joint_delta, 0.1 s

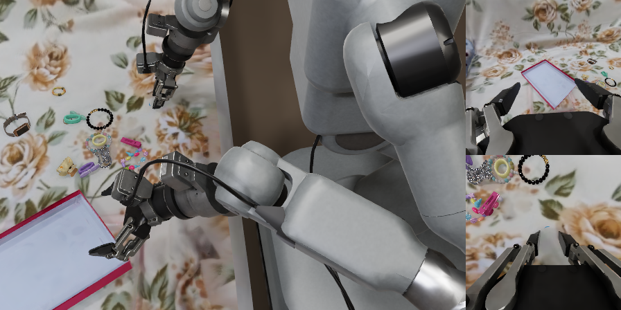R joints -48 26 -34 113 93 -17 48, 334 -257 13, 35 0 -94, 0 -100 0, 37. L joints 86 -46 -20 -137 -53 35 -33, 420 196 256, 80 -15 -59, -16 -99 3, 100. Camera 251 707 1146, -6 -57 -82, -99 10 0

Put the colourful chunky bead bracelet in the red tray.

R501501501502503498503493
